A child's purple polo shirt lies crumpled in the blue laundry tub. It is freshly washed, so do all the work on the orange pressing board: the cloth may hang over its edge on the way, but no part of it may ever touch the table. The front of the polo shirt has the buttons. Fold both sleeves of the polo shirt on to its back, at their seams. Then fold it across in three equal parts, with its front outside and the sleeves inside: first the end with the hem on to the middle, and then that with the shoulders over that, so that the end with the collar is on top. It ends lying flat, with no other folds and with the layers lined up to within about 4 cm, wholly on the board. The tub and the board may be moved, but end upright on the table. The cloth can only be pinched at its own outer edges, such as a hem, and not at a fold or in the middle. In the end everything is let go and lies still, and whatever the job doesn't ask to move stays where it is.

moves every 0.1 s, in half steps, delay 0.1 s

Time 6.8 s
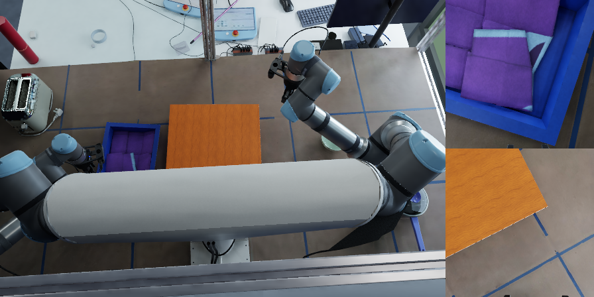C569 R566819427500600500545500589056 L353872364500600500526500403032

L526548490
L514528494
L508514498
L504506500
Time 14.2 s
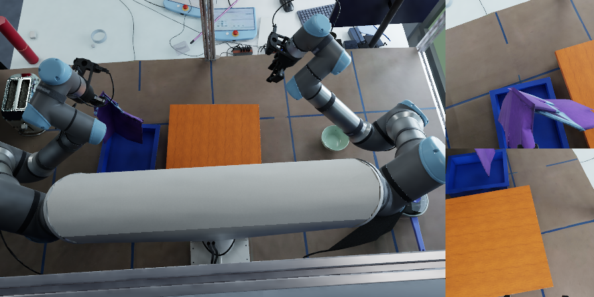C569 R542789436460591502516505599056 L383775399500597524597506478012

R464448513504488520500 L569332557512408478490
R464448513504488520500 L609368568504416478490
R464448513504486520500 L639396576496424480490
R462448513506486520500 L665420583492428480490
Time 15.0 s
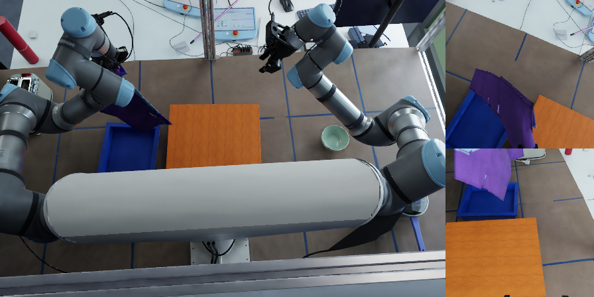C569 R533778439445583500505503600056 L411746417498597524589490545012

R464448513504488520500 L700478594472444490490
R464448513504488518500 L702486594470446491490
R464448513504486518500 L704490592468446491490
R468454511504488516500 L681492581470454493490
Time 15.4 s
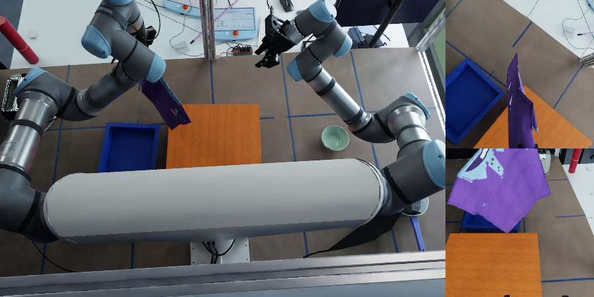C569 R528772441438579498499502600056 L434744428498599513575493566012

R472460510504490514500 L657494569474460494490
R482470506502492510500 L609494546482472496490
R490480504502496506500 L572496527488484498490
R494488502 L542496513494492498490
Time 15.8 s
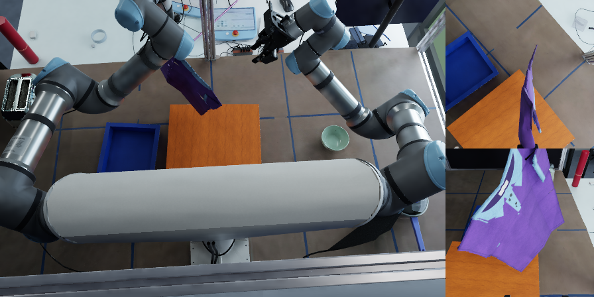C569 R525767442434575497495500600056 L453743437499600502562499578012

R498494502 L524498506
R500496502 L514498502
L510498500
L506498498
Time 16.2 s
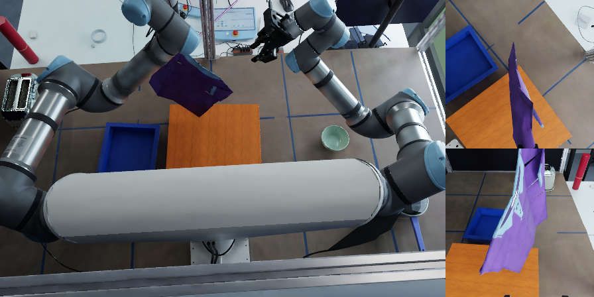C569 R524766442433574496494500600056 L456743439500600500560500580012

L504498498
hold
hold
hold
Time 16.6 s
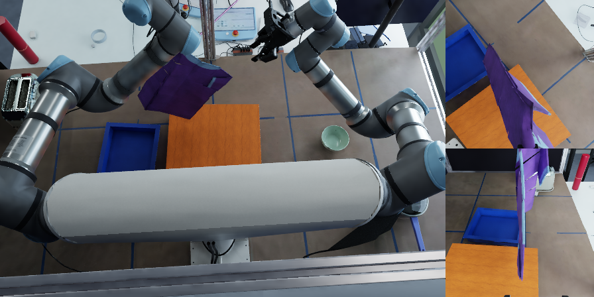C569 R524766442433574497494500600056 L457743439500600500560500580012

hold
hold
hold
hold
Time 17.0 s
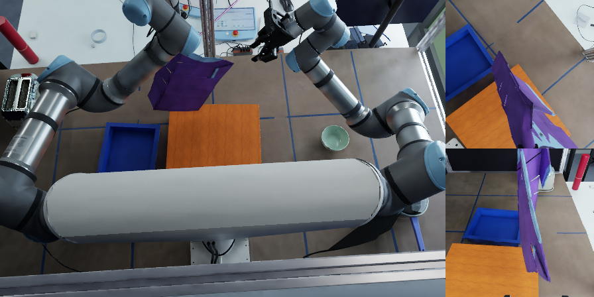C569 R524766442433574497494500600056 L457743438500600500560500580012

hold
hold
hold
hold
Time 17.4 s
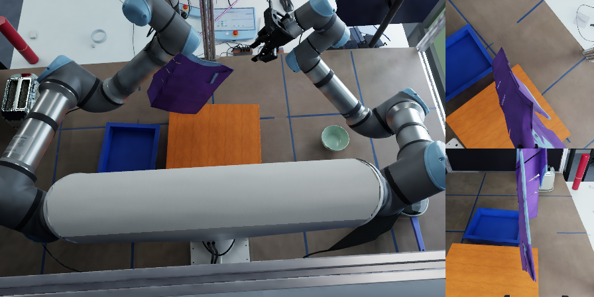C569 R524766442433574497494500600056 L457742438500600500560500580012

hold
hold
hold
hold
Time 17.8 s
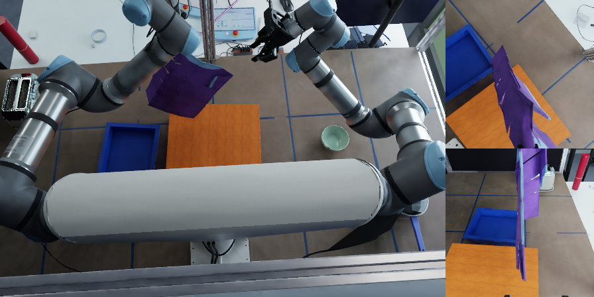C569 R524766442433574497494500600056 L457743438500600500560500580012

hold
hold
hold
hold
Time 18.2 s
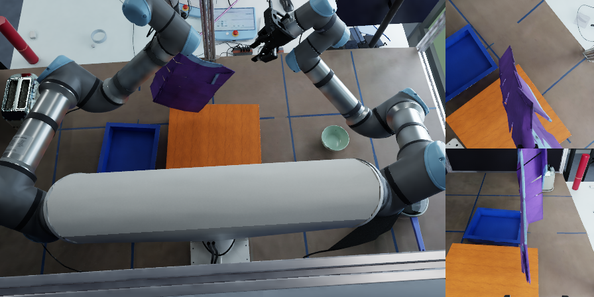C569 R524766442433574497494500600056 L457743438500600500560500580012

hold
hold
hold
hold
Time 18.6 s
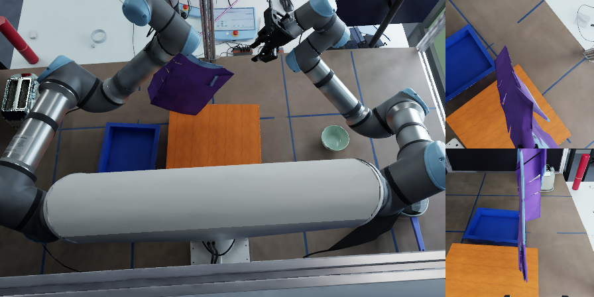C569 R524766442433574497494500600056 L457743438500600500560500580012

hold
hold
hold
hold
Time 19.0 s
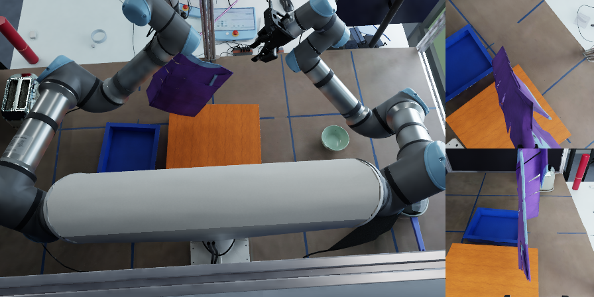C569 R524766442433574497494500600056 L457743438500600500560500580012

hold
hold
hold
hold
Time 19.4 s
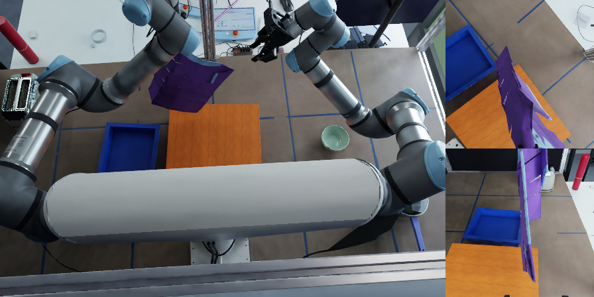C569 R524766442433574497494500600056 L457743438500600500560500580012

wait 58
R484512500498494500500
R468526497498490502500
R436550497498482502500
R408570494498474502500
R390584494500470502500
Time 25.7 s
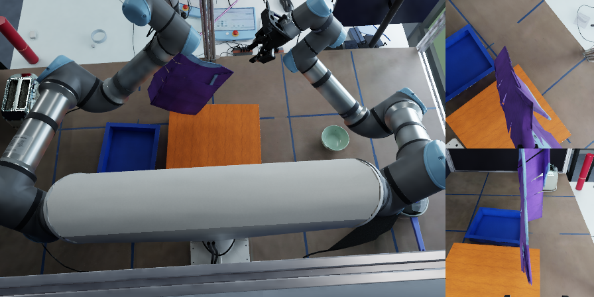C569 R521769443433574494491500600056 L457743438500600500560500580012

R382594492500468502500
R392590490500476502500
R402586488500484502500
R422572487500490500500
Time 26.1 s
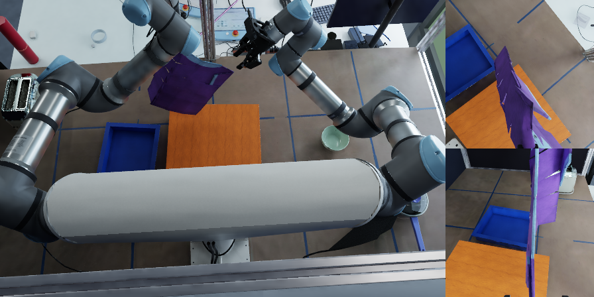C569 R509779442434574486479501598056 L457743438500600500560500580012

R438558487
R458538489
R472522494
R484512496500500500460
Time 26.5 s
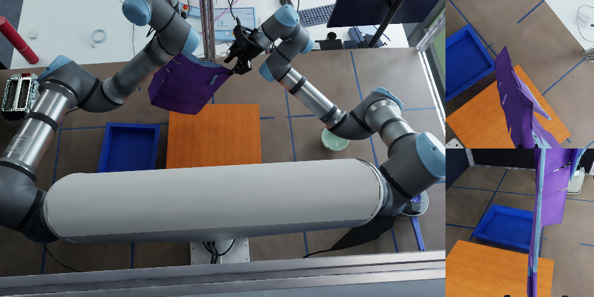C569 R501787441434574483477501597056 L457743438500600500560500580012

R490504498500500500460
R494502498500500500460
R494500498
R496500498500500502460
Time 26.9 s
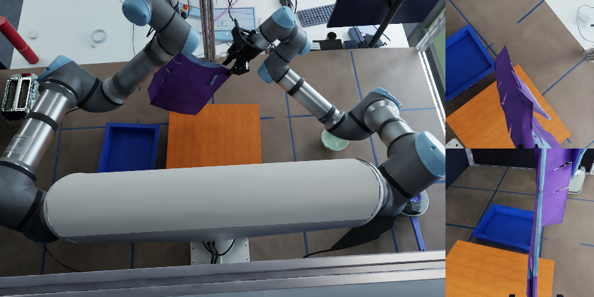C569 R500788440434574483477501597038 L457743438500600500560500580012

R498500500500500500471
R498498500500500500485
R500498500500500500485
R500500500500500500488
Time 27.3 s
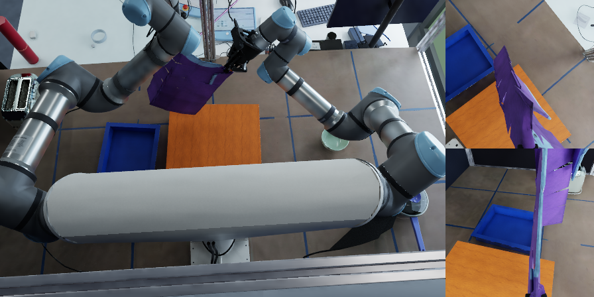C569 R499788440434573483477501597012 L457743438500600500560500580012

R502500500500500500488
R502500500500500500488
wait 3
R512490480502502494490 L496506478498490496490
R523482458502504486490 L495512456498480492490
R541464433504508474490 L489526426494462486490
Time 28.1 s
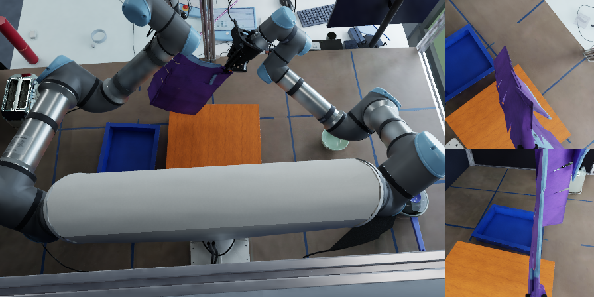C569 R499788439435574484477501597012 L457743438500600500560500580012

R556448411507512462490 L484542406492448480490
R568430387509516454490 L482556380490436476490
R576418367509518448490 L484566362490430472490
R577408339505516442490 L491572338486426476490
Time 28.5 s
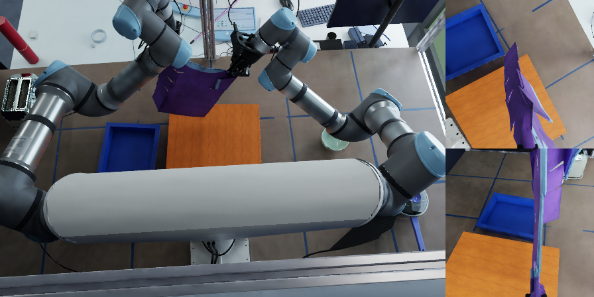C569 R504782431444582488481501598012 L455746427508600499543498590012

R575402313499516438490 L495576318480424480490
R568412285489512436490 L502576296472430490490
R560422261479510434490 L504576282464436497490
R550448253473508442490 L506572280460450505490
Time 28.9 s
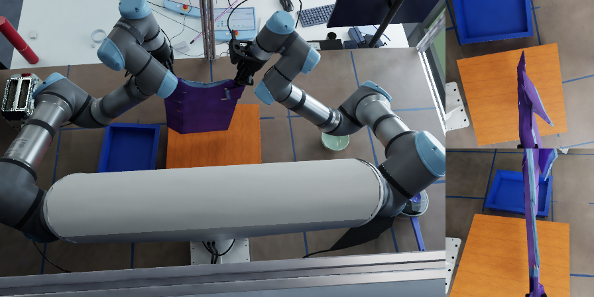C569 R511772413462592492488504599012 L455755406518598496514502599012

R542470249467504447490 L504568284460464509490
R532490271467502461490 L501556306462478511490
R523506300470500473490 L499548328468488511490
R515512342476500484490 L499536356474494508490
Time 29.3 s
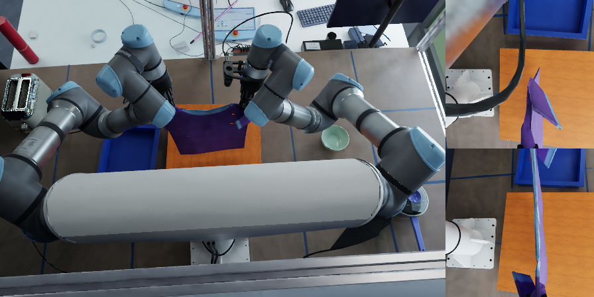C569 R515768385482597481493518598012 L456763381517597483497518598012

R508516370482500490490 L500528378482498504490
R504516396488500494490 L500522398488498502490
R502514410494500498490 L500518412492500502490
R501510436 L499512438
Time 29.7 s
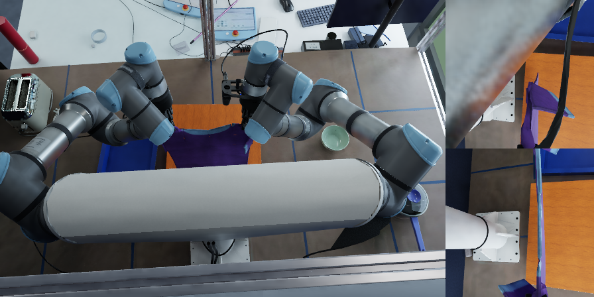C569 R517770368487595473494526596012 L456766365515596475494527596012

R501506458 L501508460
R500504476 L500506478
R500502488 L500504488
R500500496 L500502494
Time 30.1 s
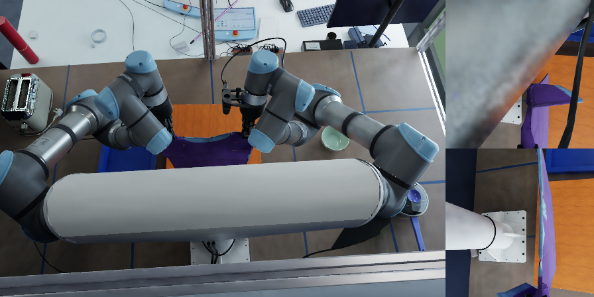C569 R517771362487595472494527596012 L456767360514595473494528596012

hold
hold
R500500504
R500500504
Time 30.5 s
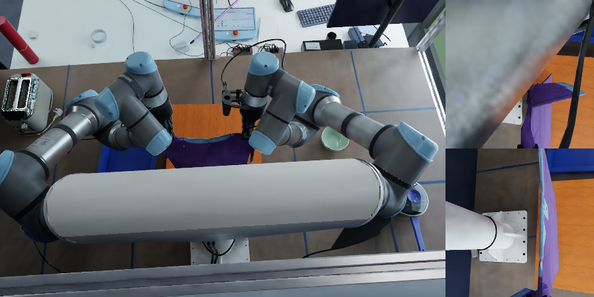C569 R517771361487595472494527596012 L456768359514595473494528596012

R500500504
R500500504
hold
hold
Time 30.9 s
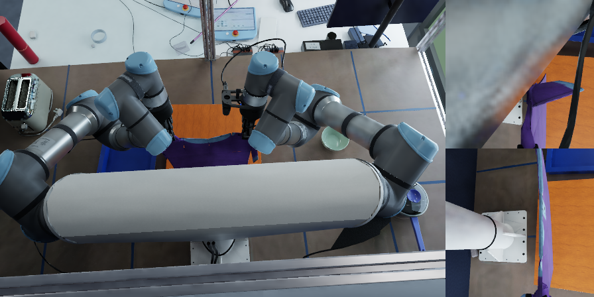C569 R517771362487595472494527596012 L456768359514595473494528596012

hold
hold
hold
hold
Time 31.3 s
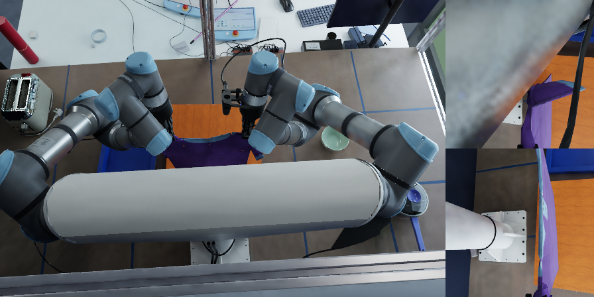C569 R517771362487595472494527596012 L456768359514595473494528596012

hold
hold
hold
hold
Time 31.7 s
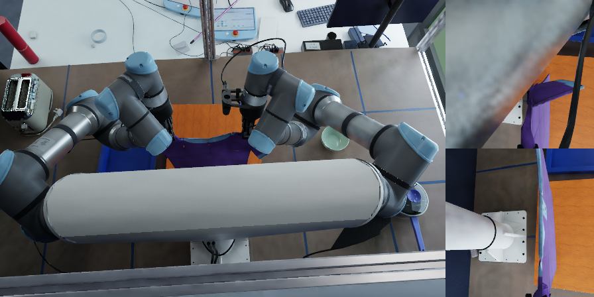C569 R517771362487595472494527596012 L456768359514595473494528596012

hold
hold
hold
hold
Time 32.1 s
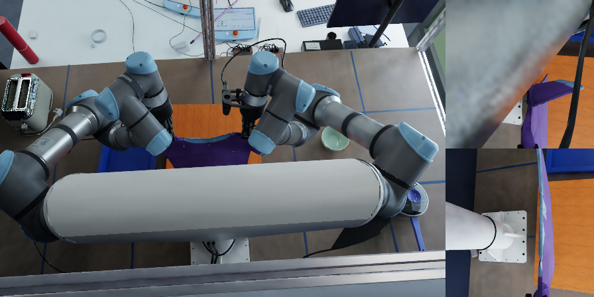C569 R517771362487595472494527596012 L456768359514595473494528596012

hold
hold
hold
hold
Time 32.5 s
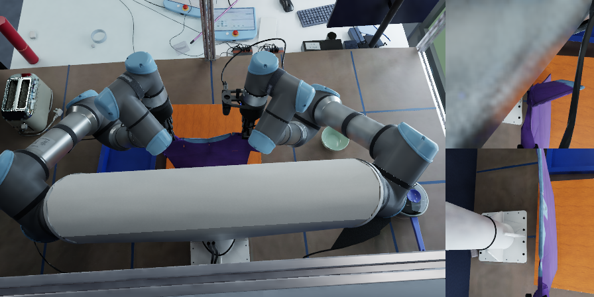C569 R517771362487595472494527596012 L456768359514595473494528596012

hold
hold
hold
hold
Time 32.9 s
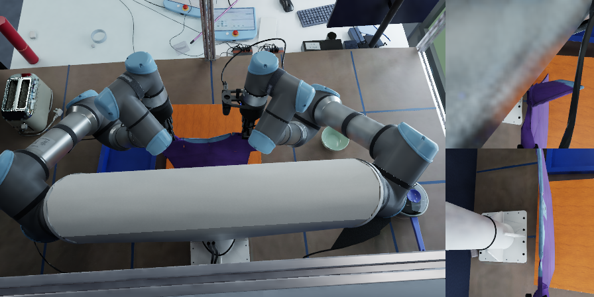C569 R517771362487595472494527596012 L456768359514595473494528596012

hold
hold
hold
hold
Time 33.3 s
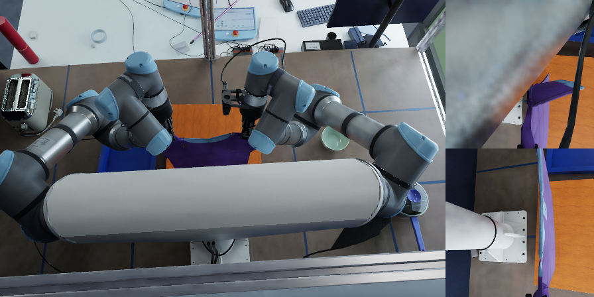C569 R517771362487595472494527596012 L456768359514595473494528596012

hold
hold
hold
hold
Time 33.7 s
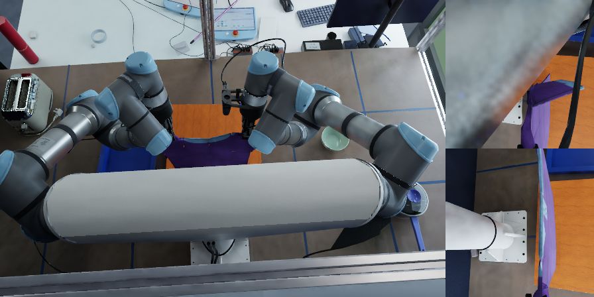C569 R517771362487595472494527596012 L456768359514595473494528596012

hold
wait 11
R500512502 L500512504
R500526504498500498490 L502526508502500498490
R500540512 L502540516
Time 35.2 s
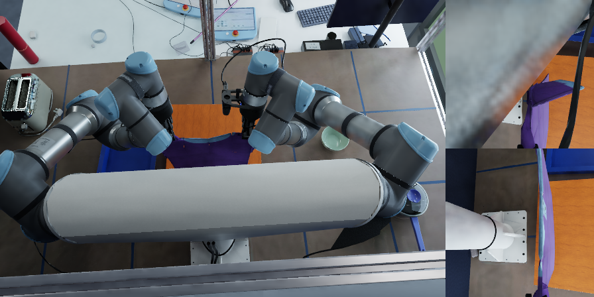C569 R517771362487595472494527596012 L456768359514595473494528596012

R500550518 L500550522
R499560530500500500490 L499560530502500498490
R499568538502500500490 L499566538504498498490
R499578550506500502490 L499578548508498498490
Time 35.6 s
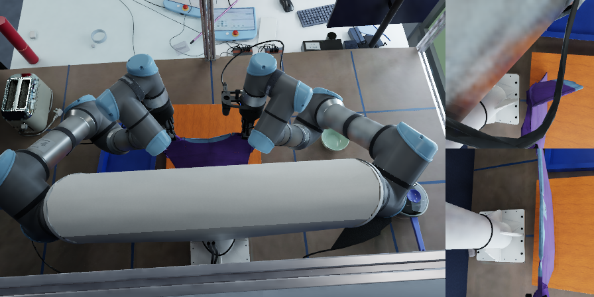C569 R517776364488595472494528596012 L456773362515595474495527596012

R499588558510500504490 L499588556512498496490
R499596574518500506490 L499596574518498490490
R498604588522502508490 L498604588524496486490
R498612610530502511490 L498610608530496481490
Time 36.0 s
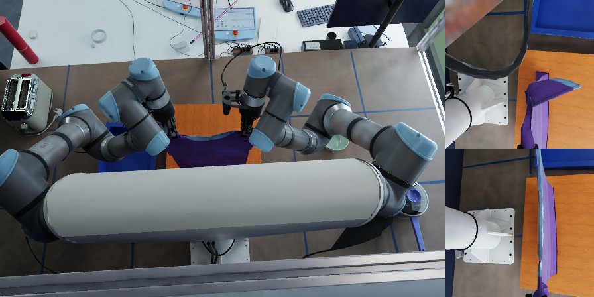C569 R517786371486596476494523597012 L456783368517596479494522597012

R498616626534502515490 L498616624534496477490
R497634646536502515490 L498634642536496475490
R499648660534502513490 L497648656536498475490
R499666670526500512490 L497666666528498478490
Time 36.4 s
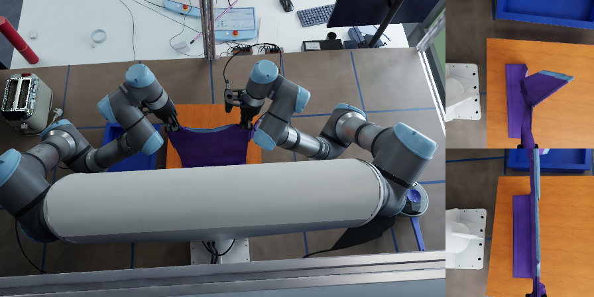C569 R516800386481598489494510599012 L457796383526596492494509599012

R501678676516500510490 L495678672518498482490
R503690670510500508490 L495692668510498488490
R505698664504500504490 L493702660504500494490
R505700666 L491704664
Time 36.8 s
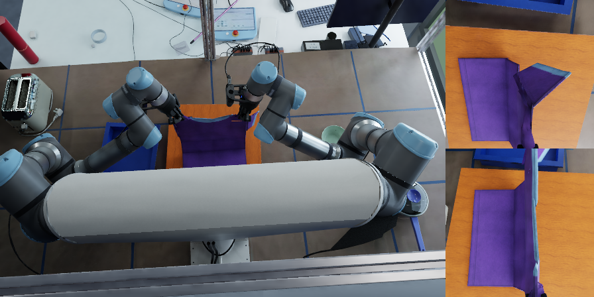C569 R515820406477597497494501600012 L457816403534594502494500600012

R505698668496500500490 L491702668496500500490
R503688674482500500490 L495692676482500500490
R501680680468500499490 L501682684468500497490
R495662672452500501490 L505662680454500495490
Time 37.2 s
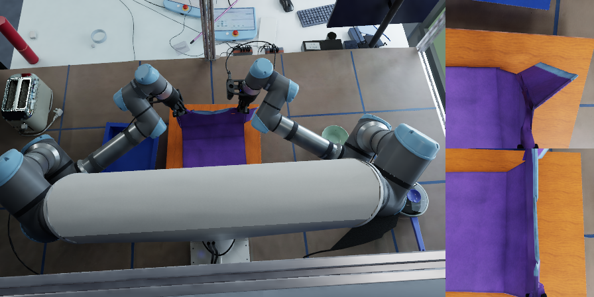C569 R515844427477597496494503600012 L457841423534594500494503600012

R491648664440502501490 L507650672442498493490
R490624640438502501490 L507624648438498493490
R488602620436502501490 L508604628438498493490
R490572588448502501490 L502580594448498495490
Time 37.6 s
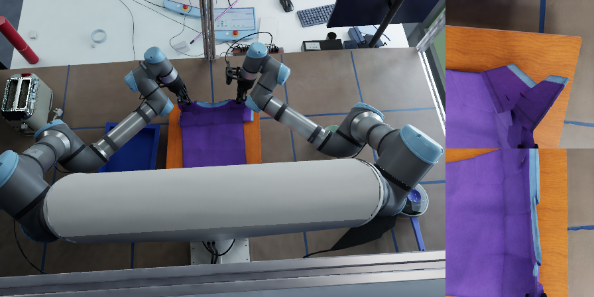C569 R514863447477594474494525597012 L458859444536591480495524597012

R491550564460502501490 L503558568460498495490
R495530540474502502490 L501530544474498496490
R496516522486500502490 L500516526486498498490
R498508512492500500490 L500508514492500498490
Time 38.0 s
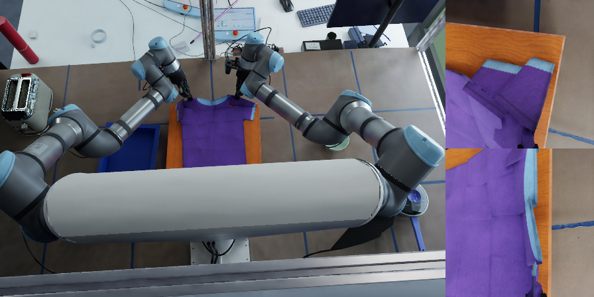C569 R514871455477588458495542591012 L459868454538585464494541591011

R498502506 L498502508
L498500506
L498500504
hold
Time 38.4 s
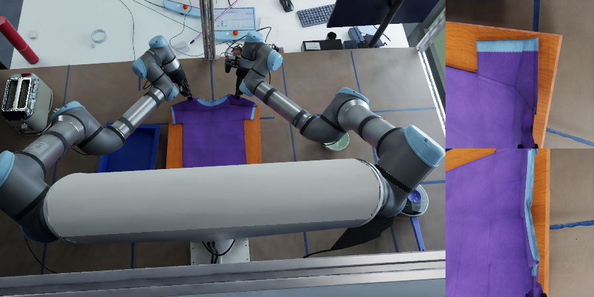C569 R513871456477587456495544589012 L459868455539584461495544590011

hold
hold
hold
hold
